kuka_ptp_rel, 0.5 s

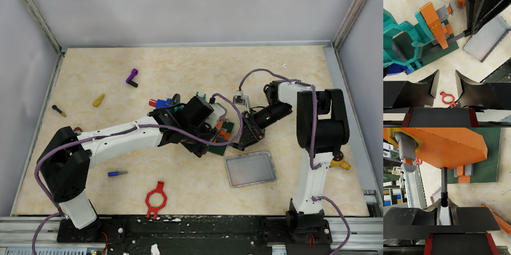R joints 5 118 74 -64 -55 -57, 271 -158 47, -26 81 -53, 67 -24 -70, 18. L joints -53 100 73 -31 -1 -8, 244 -27 97, 33 -42 -85, -72 -69 6, 43. Camera -167 -35 953, 49 4 -87, 1 -100 -4

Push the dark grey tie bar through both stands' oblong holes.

R: PTP_REL {A1 -0.01, A2 -0.07, A3 0.09, A4 -0.12, A5 -0.01, A6 0.04}
R: GRIP(0.0)
L: GRIP(43.7)
